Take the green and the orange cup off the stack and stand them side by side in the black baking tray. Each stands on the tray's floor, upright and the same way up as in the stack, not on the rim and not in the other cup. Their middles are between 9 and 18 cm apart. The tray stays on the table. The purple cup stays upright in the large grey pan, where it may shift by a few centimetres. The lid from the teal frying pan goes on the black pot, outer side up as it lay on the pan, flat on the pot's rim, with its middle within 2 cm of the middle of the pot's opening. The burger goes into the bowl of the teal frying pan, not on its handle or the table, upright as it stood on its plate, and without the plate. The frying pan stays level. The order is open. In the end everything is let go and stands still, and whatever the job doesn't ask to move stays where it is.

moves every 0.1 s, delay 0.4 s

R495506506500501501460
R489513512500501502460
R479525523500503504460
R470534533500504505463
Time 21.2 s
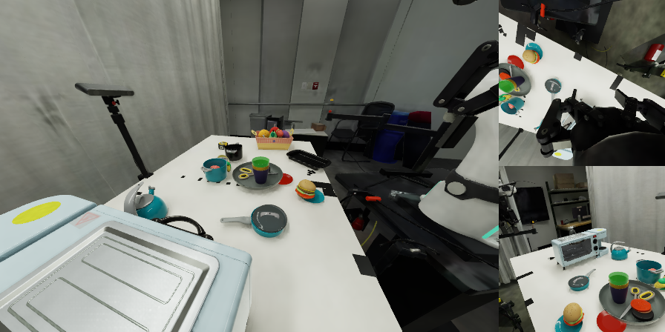C530 R565516274492600498524500403088e679421317

R460546544500507508473
R454553551500508510483
R451558554500510512493
R451560555500511513500
R450561554500511513500
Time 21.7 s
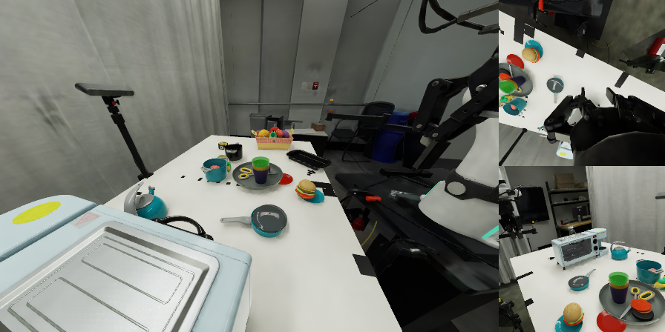C530 R560522280488599498520500402050e675420316

R450561553500513513500
R449562551499513513500
R449564548498513513500
R455554533496511511500e402524548
R459548529495509510500e413528548
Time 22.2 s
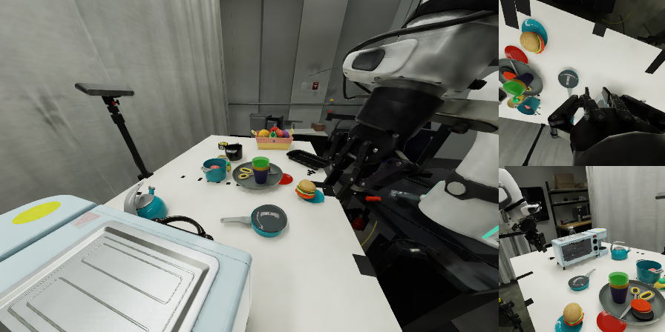C530 R542543300472596501506503400038e656417314

R459547530495509510500e417532546
R463548536496509509500e423534543
R464556542496509508500e422540544
R464563547496509507500e422545547
R468562543496507506500e430544545
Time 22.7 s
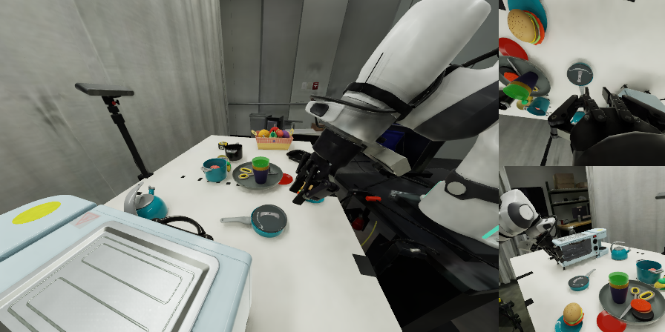C530 R530557312461592505496504400038e631420320

R471559538496506505500e438543541
R474546529497505503500e452535533
R477531517497504503500e467526523
R482515505498502502500
R486503499
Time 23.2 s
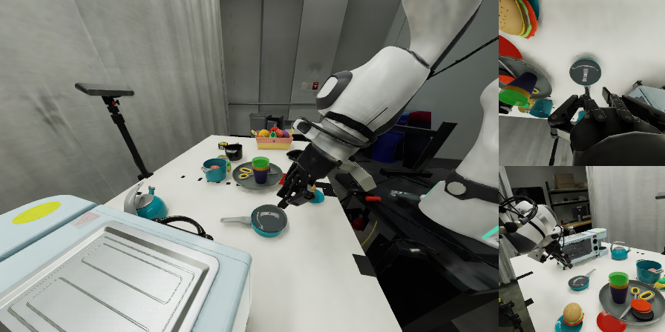C530 R523568320456589507490502401038e616426329

R490497499
R493495500
R494496500
R495496500
R495496501
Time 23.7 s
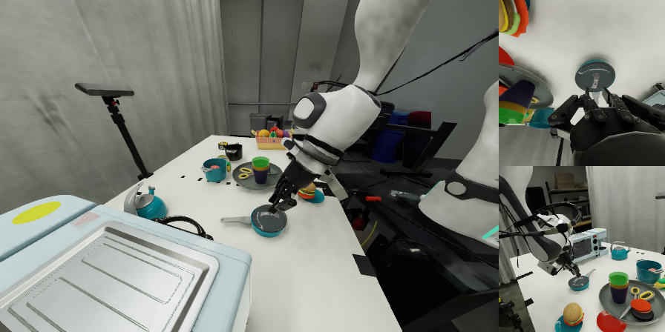C530 R519579325455589505487499401038e605435336

R495496500
R496497500
R496497500
R496497501
R496497501
R496497501
R496497501
R496497501
R496497501
R497497501
R498498501
R499498501
hold
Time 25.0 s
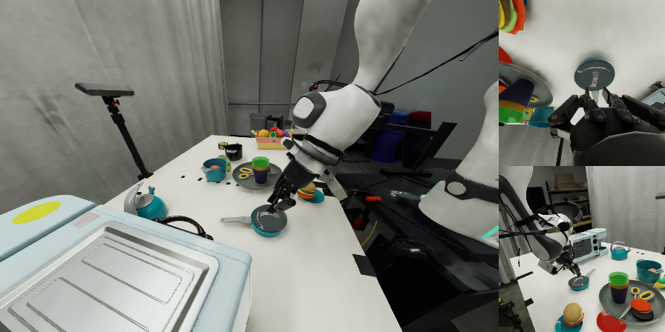C530 R518579325455589505487499401038e605435336

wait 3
R498506499
R497512498
R497513497
R498517497
R498518498
R498517499
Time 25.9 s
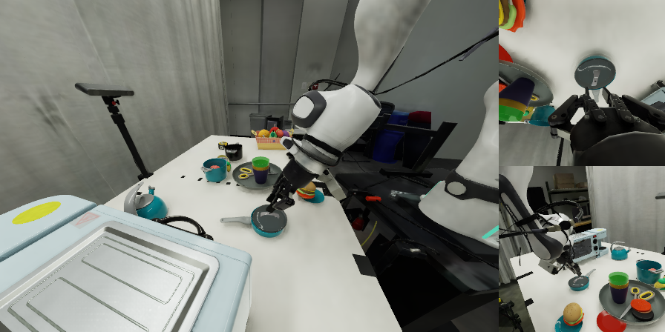C530 R517579326454588506487500401038e605435336

R499514500
R499513501
R499513502
R500512501
R500511501
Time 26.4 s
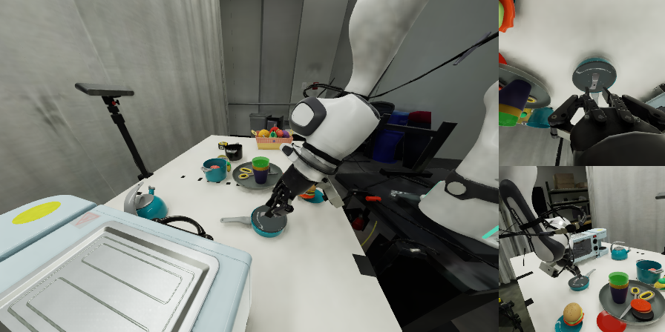C530 R517583324453588507487501401038e602437337

R500510501
R501508501
R502506501
R502505500499500500462
R502504501499500500462
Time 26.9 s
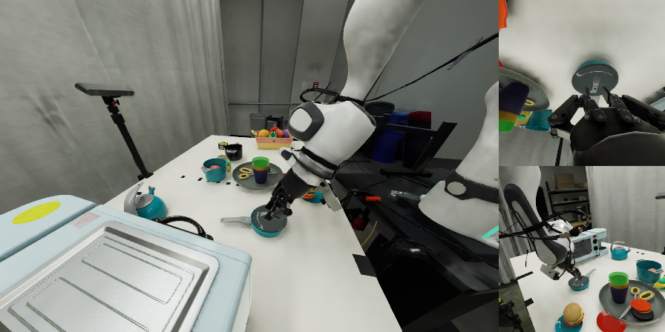C530 R517586325453588507487501401038e600439338

R502504501499500499466
R502504501499501499476
R502504501499501499485
R502504501499501499489
R503504501499500499489
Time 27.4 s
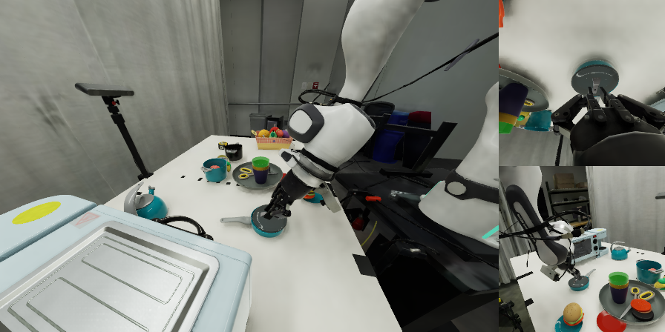C530 R516586324453588507487500401019e600440339

R503504501499500499489
R503504501
R503504501
R503504501
R503504501
R503504501
R503504500
R503504500
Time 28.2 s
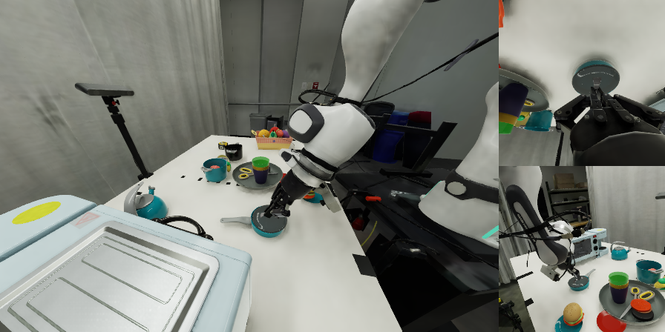C530 R516586324453588507487500401011e600440339

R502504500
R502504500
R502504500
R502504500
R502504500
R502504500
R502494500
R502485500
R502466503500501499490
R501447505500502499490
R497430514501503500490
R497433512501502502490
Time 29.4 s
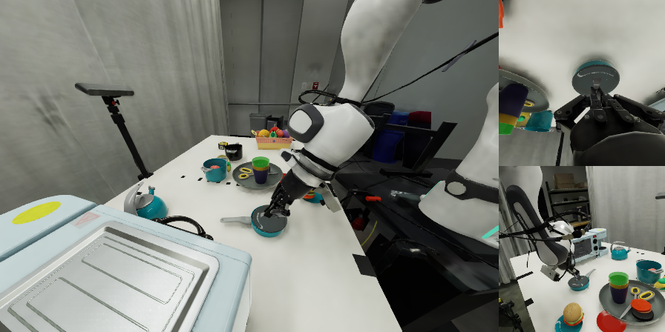C530 R516586325453588506487500401011e601439340

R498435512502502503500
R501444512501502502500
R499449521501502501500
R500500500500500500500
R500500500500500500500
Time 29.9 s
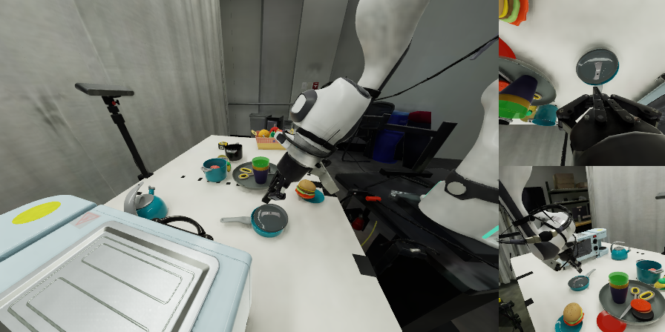C530 R514574329455589506483498402000e606434335

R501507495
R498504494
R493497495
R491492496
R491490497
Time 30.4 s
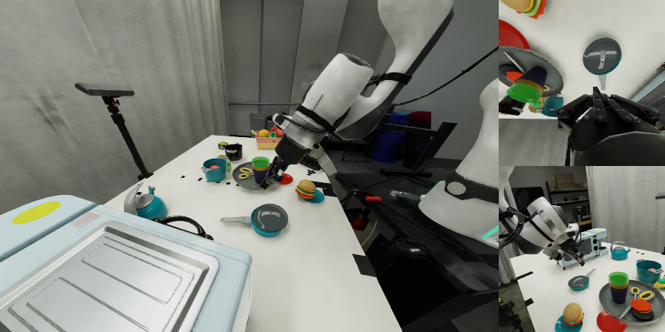C530 R513566333456590508481499402000e612429332

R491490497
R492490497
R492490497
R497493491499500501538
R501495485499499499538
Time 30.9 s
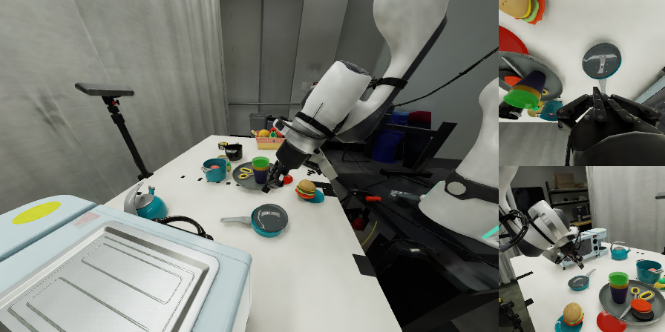C530 R514569333458590508480499402000e611430332

R505500480499499497534
R509503479499498494525
R510507483499498493515
R510508487499497493506
R508510492500497493500
R506509496500498494500
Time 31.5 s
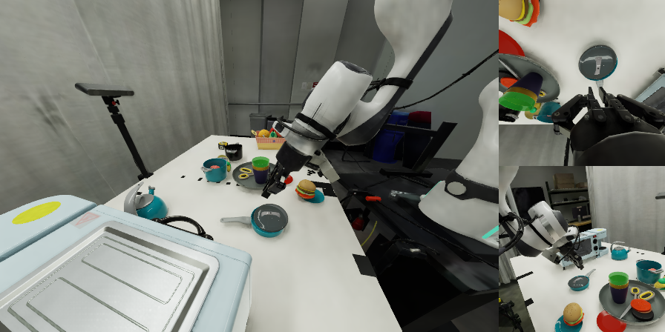C530 R515570329459591506481498402027e610430332

R503508497500498496500
R501505498500498497500
R499504499
R497503500500499498500
R495503500
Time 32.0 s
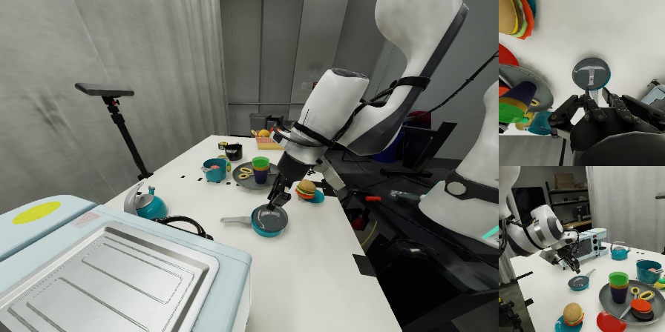C530 R518576324468595504483498401037e609431333

R494502501
R493499501
R493497502
R493495502
R493493503
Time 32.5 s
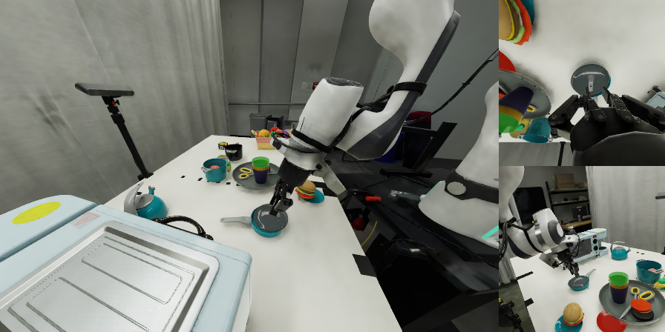C530 R520580323471596502484498401037e607433335

R493493503
R493493503
R493493503
R493493503
R494493503
R495494502
R497495502
R498496501
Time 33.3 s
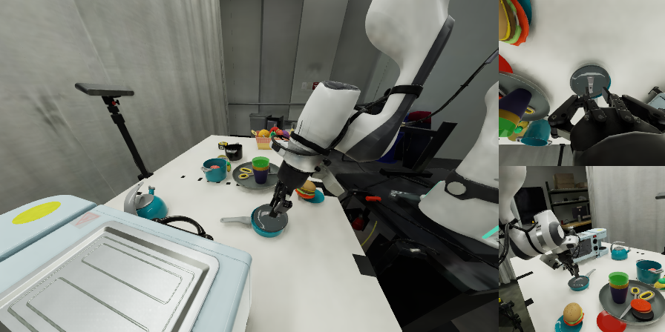C530 R520581323472596502484497401037e606434336

R499496501
R499496501
R499496501
R499496501
R499496501
R499496501
R500496501
R500497500
R501497500
R501497500
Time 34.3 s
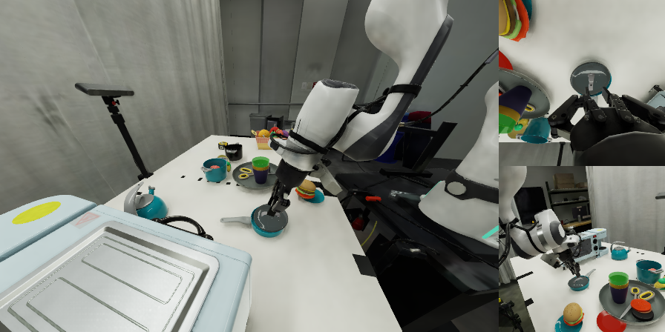C530 R519580323471596502485497401037e606434336

R501497500
R501497501
R501497501
R502502503
R504507504
R504507503
R503510501
R502511499
R501513498
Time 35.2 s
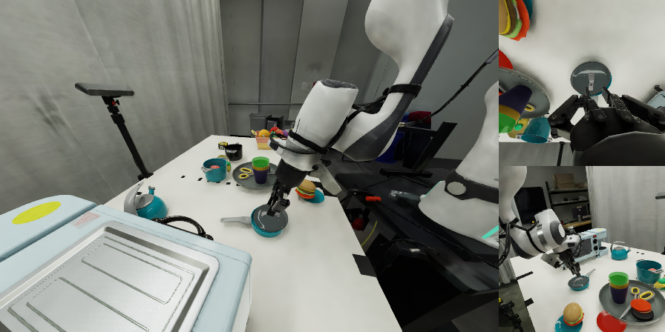C530 R519580324471596503485498401037e606434335

R499510496
R498511495
R497511495
R497510495
R497510495
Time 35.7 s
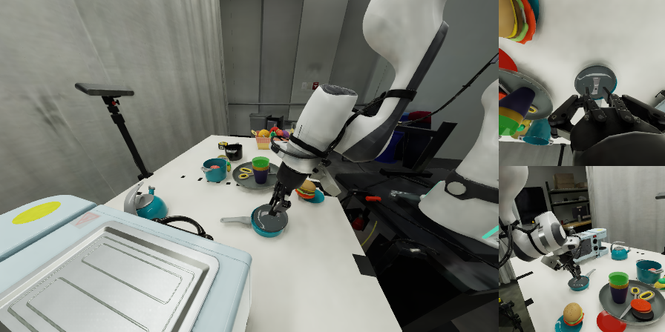C530 R520583326472596505485501401037e604434334

R498509494
R498507494
R498506494
R498504495
R498503495
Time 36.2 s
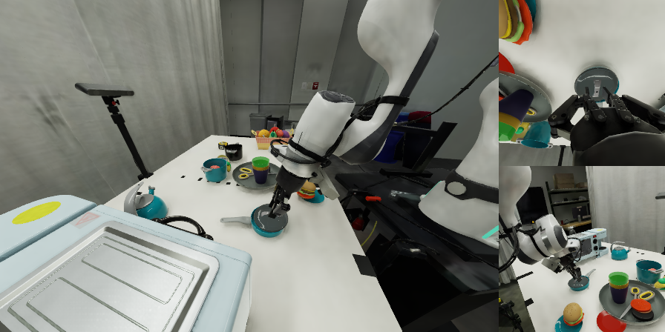C530 R520586326472596505485501401037e602436334

R499503495
R499503495
R499503495
R499503495
R499503495
R499503495
R499503495
R500503496
R500502497
R500501498
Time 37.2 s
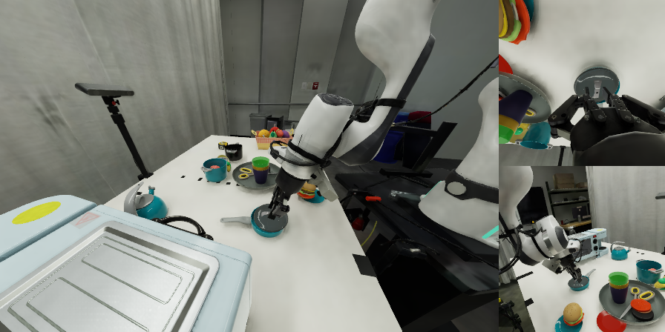C530 R520587326472596505485501401037e601437334

R500502498
R500502498
R500503498
R501504498
R501504498500500499462
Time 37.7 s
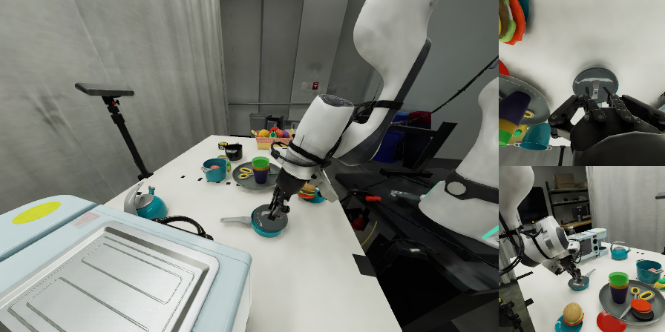C530 R520587325471596503485499401037e601437334

R501504498500500499462
R502504498500500499466
R503505497500500499476
R504506499500500498486
R504505499500500498489
R504505499500500498489
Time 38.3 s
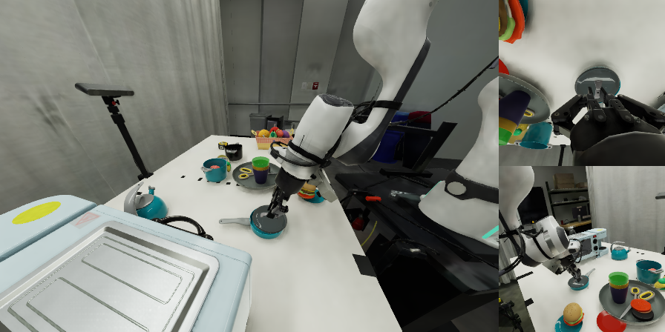C530 R519587325470595503485499401019e601437334

R504505499500500498489
R504505499
R504505499
R504505499
R504505499
R504505499
R504505499
R504505499
R504505499
R504505499
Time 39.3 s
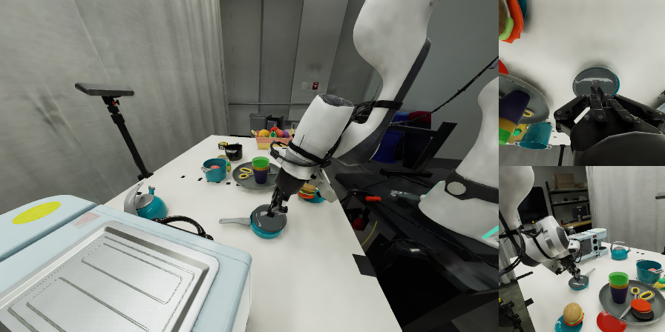C530 R519587325470595503485499401011e601437334

R504505499
R504505499
R504505499
R503502499
R503499499
R502496499
R502493499
R503489500
R503485501
R504481503
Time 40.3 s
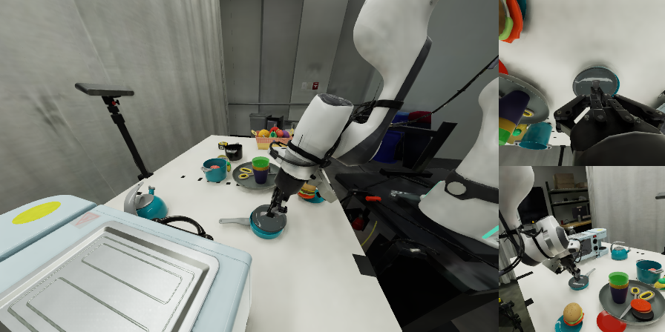C530 R519587325471596503484499401011e601437335

R504478505
R505479506
R506482507
R507485507
R507486506
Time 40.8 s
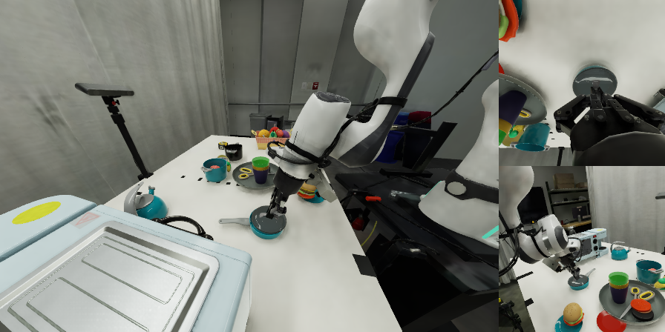C530 R518586323472596501484497401011e602437336

R506487506
R505487506
R505487506
R505487506
R505487506
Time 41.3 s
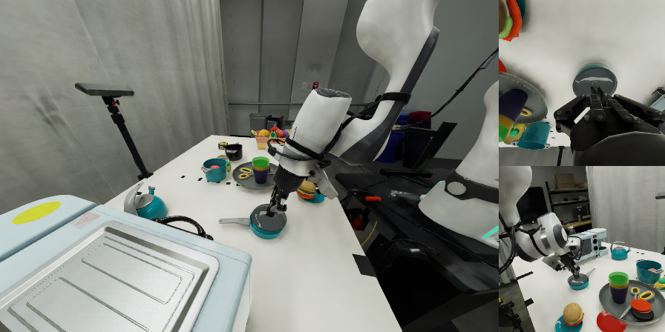C530 R518584323472596501485497401011e603436337

R505487506
R505487506
R504487505
R504490504
R503494502
R502498501
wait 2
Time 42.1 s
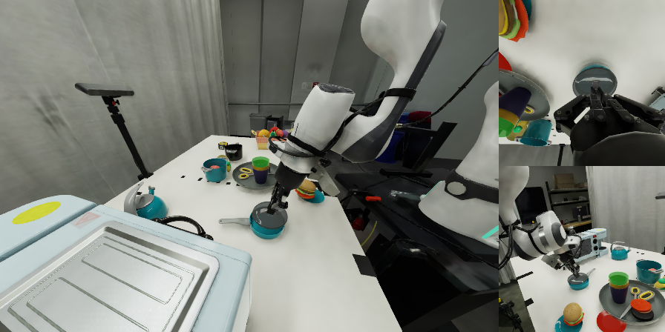C530 R519582324472596503485498401011e605435336

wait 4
R499492500
R499484500500501501490
R499471505
R500461509501502501490
R498453520501503500490
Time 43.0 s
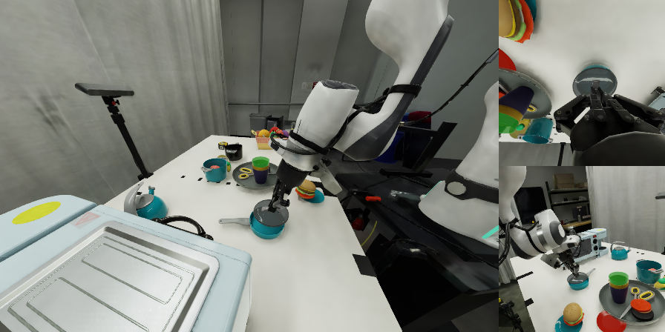C530 R519581324472596503485499401011e607433336

R497449529501504500490
R492453543501505501490
R489459553502505501490
R484469561501506501490
R478477565500507501490
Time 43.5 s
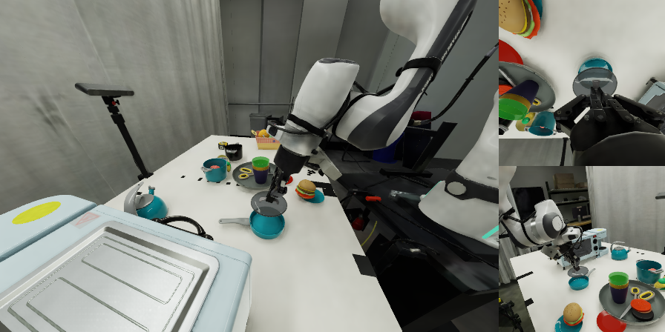C530 R517570327472596502482497402011e614429336

R472484567500507502490
R468490567499508502490e487513526
R465497567498508502490e481519532
R463503568497508502490
R461506568497508502490
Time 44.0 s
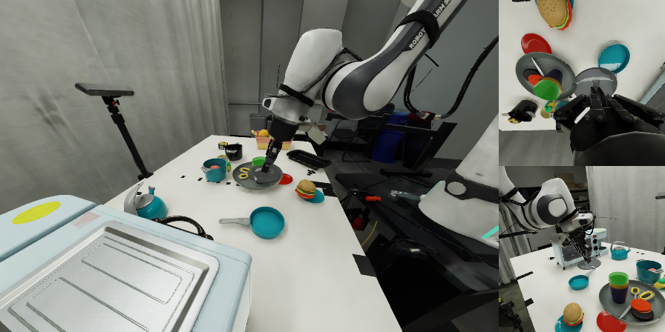C530 R514557348472596507474499403011e622425336

R460508569497508502490
R460508571497509502490
R460509572497509501490
R461509574498509501490
R461509575498509502490
